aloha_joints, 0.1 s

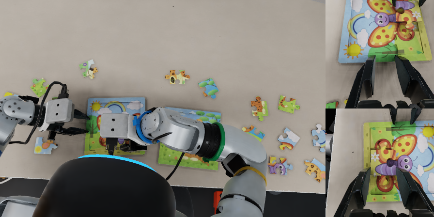R joints -63 -24 55 -26 35 75 32, 186 68 31, -8 57 -82, 99 13 -1, 39. L joints -4 64 -10 -2 -23 1 -69, 210 171 16, 10 -74 -67, -99 -14 0, 29. Camera 64 -44 672, 31 4 -95, 14 -99 0
[-0.067, 1.123, -0.169, -0.035, -0.394, 0.019, -1.212, 0.36, -1.091, -0.426, 0.961, -0.452, 0.617, 1.312, 0.563, 0.47]

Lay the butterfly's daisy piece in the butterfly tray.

[-0.057, 1.126, -0.183, -0.036, -0.386, 0.039, -1.209, 0.37, -1.095, -0.399, 1.000, -0.420, 0.598, 1.276, 0.563, 0.42]
